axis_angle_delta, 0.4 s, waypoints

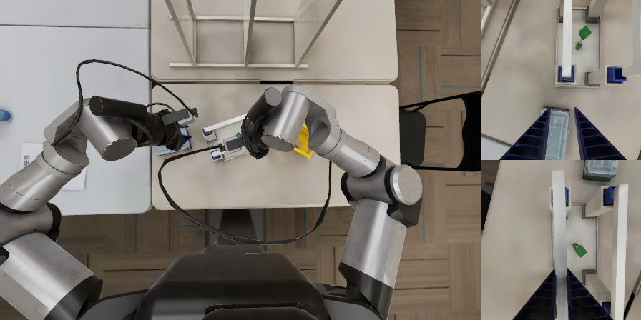R 373 -44 226, -10 29 -95, 94 34 0, 15. L 411 156 224, 15 -42 -89, -93 -36 1, 35. Camera 299 0 849, 2 -4 -100, 0 -100 4

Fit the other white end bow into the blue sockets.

right position: 0.0 0.3 -1.7; rotation: 0.43 0.37 0.82 0.1; gripper: 0.0
left position: 0.0 0.0 0.0; rotation: -0.65 0.37 -0.66 0.1; gripper: 3.6
